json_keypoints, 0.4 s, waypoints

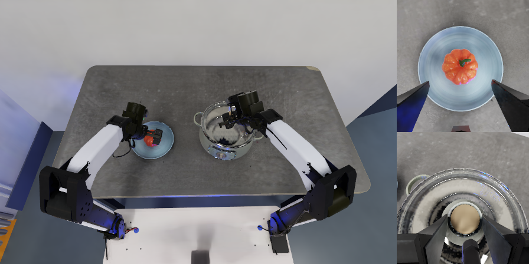R 393 -139 184, 58 24 -78, 38 -92 0, 46. L 352 210 114, 38 -9 -92, -26 -97 -1, 88. Camera -82 18 876, 51 -3 -86, -2 -100 2
{"right": {"points": [323.4, -168.2, 277.9, 380.3, -109.0, 184.5, 405.4, -169.7, 184.4]}, "left": {"points": [306.1, 221.0, 224.0, 338.3, 157.8, 113.3, 365.8, 261.9, 114.2]}}

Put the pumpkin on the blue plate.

{"right": {"points": [323.5, -168.6, 277.8, 389.7, -131.6, 184.2, 397.2, -150.1, 184.3]}, "left": {"points": [306.2, 221.1, 224.2, 338.3, 157.6, 113.4, 365.9, 262.2, 114.3]}}
